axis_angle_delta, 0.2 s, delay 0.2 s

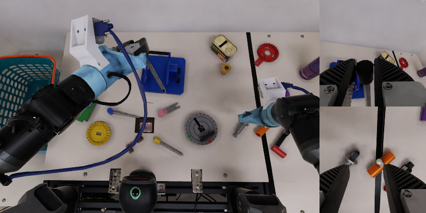R 249 -342 98, 17 -21 -96, 4 -97 23, 49. L 376 35 299, 79 -43 -44, -20 -86 48, 24. Camera 109 -27 685, 29 1 -96, 1 -100 -1

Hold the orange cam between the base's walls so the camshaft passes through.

right position: 0.2 -2.5 -1.3; rotation: 0.29 -0.10 -0.95 21.8; gripper: 5.0
left position: 0.0 0.0 0.0; rotation: -0.97 0.17 0.19 0.1; gripper: 0.0
